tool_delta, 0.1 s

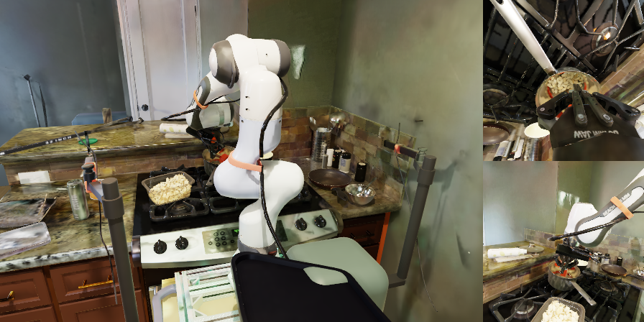R -128 500 1336, -3 96 29, -79 -20 59, 3. Camera 653, 0 37 93, 100 0 0

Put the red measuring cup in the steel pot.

R498505510500499502497
